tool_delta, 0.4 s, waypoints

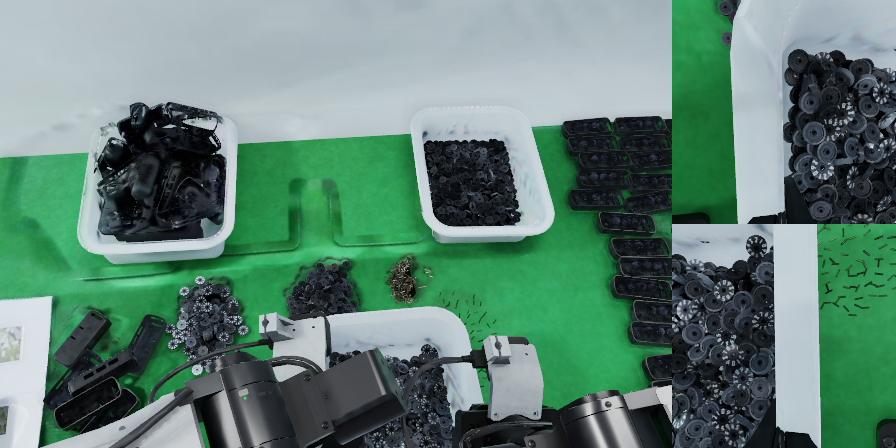R 144 645 148, -24 87 43, 97 22 9, 2. L -14 646 166, 17 92 35, 97 -21 10, 2. Camera 751, 0 85 53, 100 0 0

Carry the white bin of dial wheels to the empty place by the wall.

R633466537498501501498 L644469507500501503498
